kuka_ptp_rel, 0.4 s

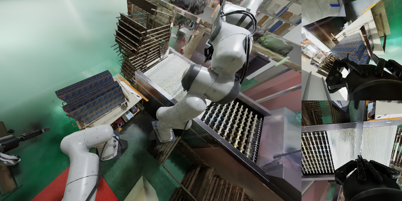R joints -34 -2 -12 -88 -2 84 14, 365 -650 691, -2 2 -100, 88 48 -1, 3. L joints 5 -70 77 -142 23 100 47, 135 582 437, 51 -46 -72, 12 87 -47, 87. Camera -105 0 1104, 42 -22 -88, -25 -96 12

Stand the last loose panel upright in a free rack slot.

R: PTP_REL {A1 4.91, A2 -0.68, A3 8.29, A4 -0.73, A5 1.27, A6 0.00, A7 15.35}
R: GRIP(0.0)
L: GRIP(87.6)
